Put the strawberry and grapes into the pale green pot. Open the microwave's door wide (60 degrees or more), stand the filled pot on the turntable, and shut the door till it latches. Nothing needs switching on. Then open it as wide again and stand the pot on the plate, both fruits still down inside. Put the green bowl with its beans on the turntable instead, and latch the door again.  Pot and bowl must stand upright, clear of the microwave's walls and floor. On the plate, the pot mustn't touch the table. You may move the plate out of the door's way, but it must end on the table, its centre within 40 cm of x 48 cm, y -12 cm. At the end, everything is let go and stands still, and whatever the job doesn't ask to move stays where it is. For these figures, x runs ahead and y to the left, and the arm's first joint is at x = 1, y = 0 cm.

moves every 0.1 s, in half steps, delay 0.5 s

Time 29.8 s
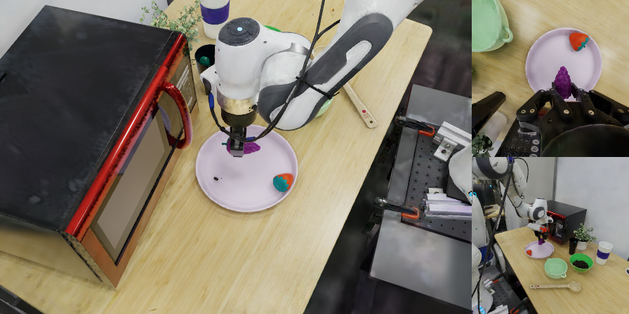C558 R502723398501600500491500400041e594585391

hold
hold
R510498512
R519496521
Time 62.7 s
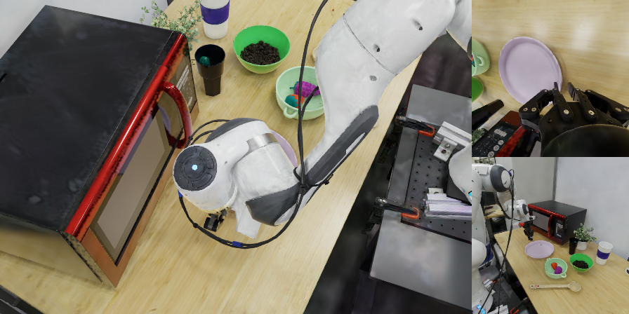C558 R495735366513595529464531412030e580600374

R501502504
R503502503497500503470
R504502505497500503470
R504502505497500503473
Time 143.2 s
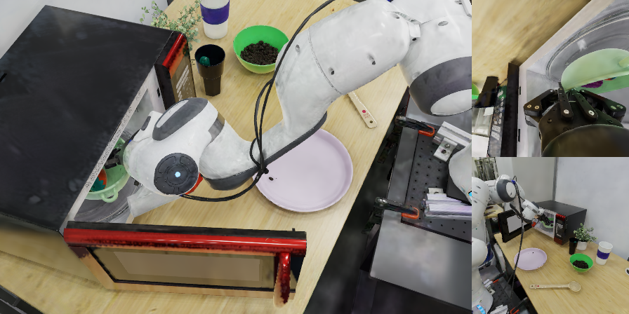C558 R438713393455567559414486450009e571614371

R641492488493492496491
R643492489493496496491
R645492487493498496491
R619492486493498496491
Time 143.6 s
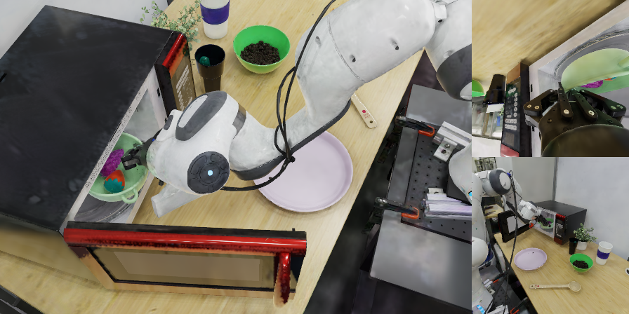C558 R450711391451566557418487445009e578604371

R619494491493502496491
R620494495493508498491
R628494500495512497491
R604492499495510497491
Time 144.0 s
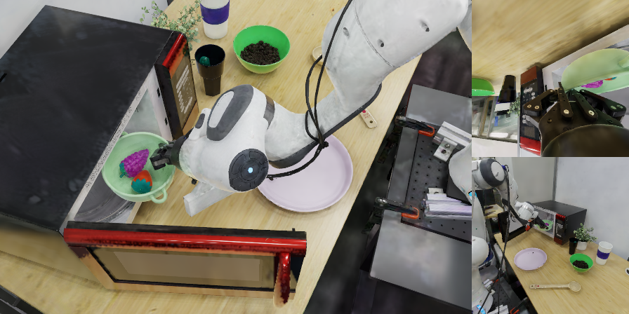C558 R464711391450566556419487443009e585595371

R607492503497516497491
R613492507498524499491
R620494509498530499491
R630498506495534497491
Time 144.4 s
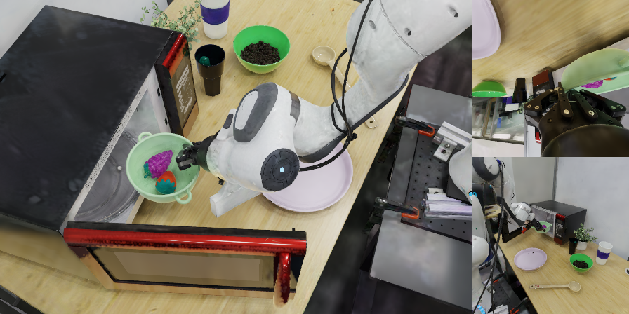C558 R477711391452567556417486446009e591589371

R633500505495536497491
R633500505494536495491
R635504503494534495491
R634506499495532497491
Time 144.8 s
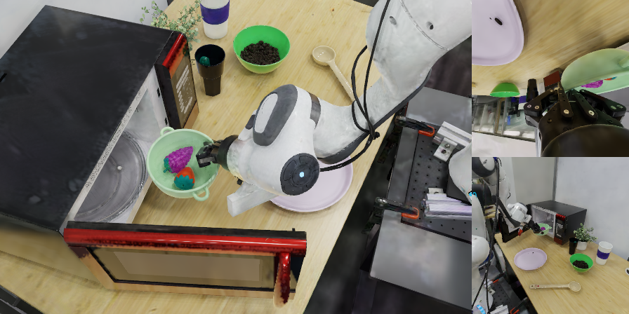C558 R486711393457567560413486453009e596586372

R635508496495530497491
R609504494495522497491
R608504492495522497491
R613506493493522498491
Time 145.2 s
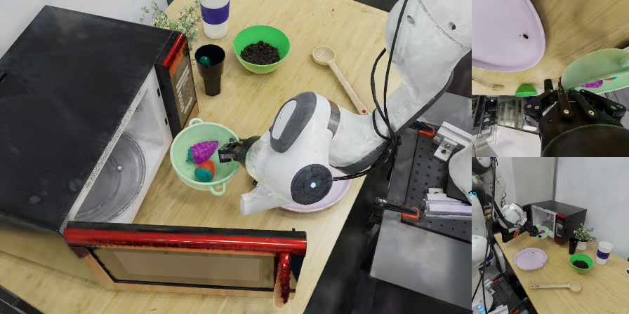C558 R501712395468567567406486470009e600583371

R625508491493524498491
R608506492495520497491
R612506491495520497491
R617506491495522497491
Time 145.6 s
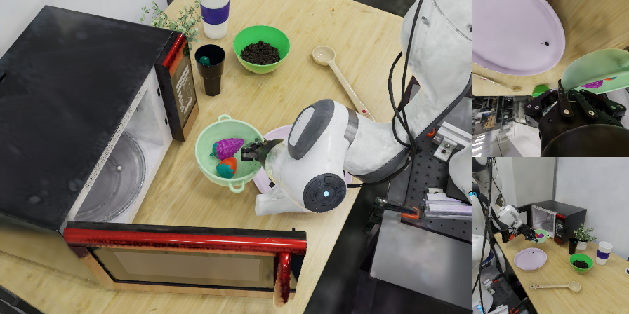C558 R515714396479567571402485484009e604581372

R625510491495526497491
R608506490495520497491
R608510490495520497491
R612514491495522497491
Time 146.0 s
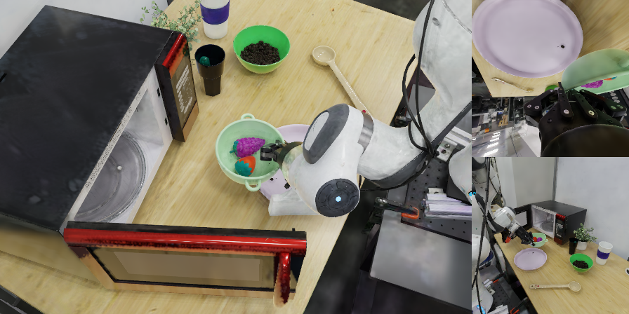C558 R527717396486567573401485495009e606579372

R617516491495524497491
R605528493495520497491
R589534491497516497491
R572538490496512499491
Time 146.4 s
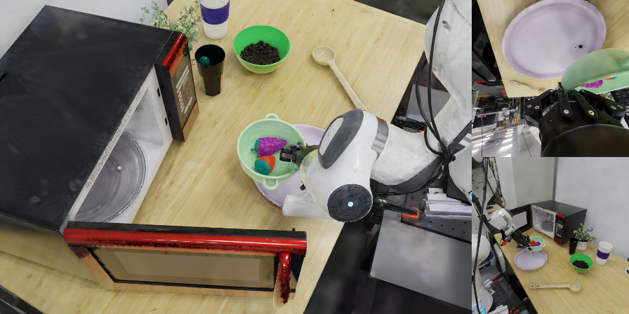C558 R538719396493567574401485505009e608578372

R555536487496508499491
R541540490
R529542493
R524542497495504497491
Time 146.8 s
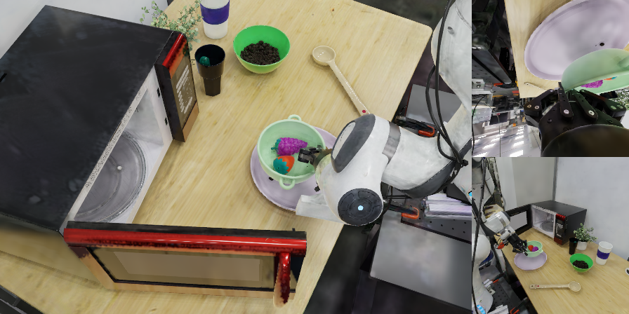C558 R551723396502567574402485517009e610578370

R523538499495504497491
R522534495495504497491
R519530494495502497491e504516457
R517528493495502497491e506518452
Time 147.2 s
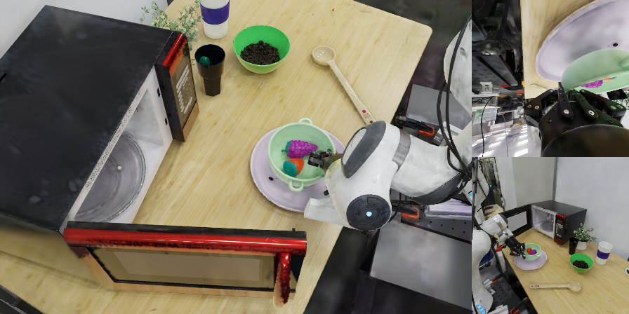C558 R556726395503567574403484518009e611579362

R517528493
R517524493
R517520495496500495491
R515514495494500495491
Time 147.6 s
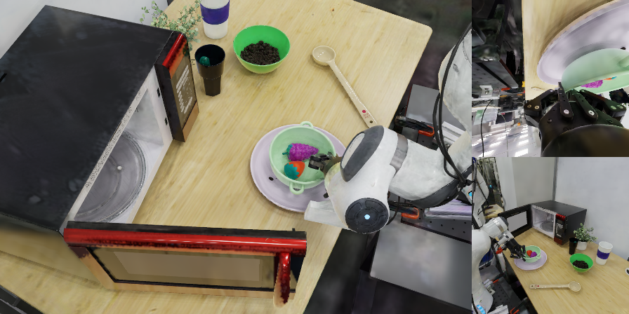C558 R556730396504567574403485519009e610582357

R513512496494500495491
R515510495493500496491
R515510493494500495491
R517508495494500495491e506500494
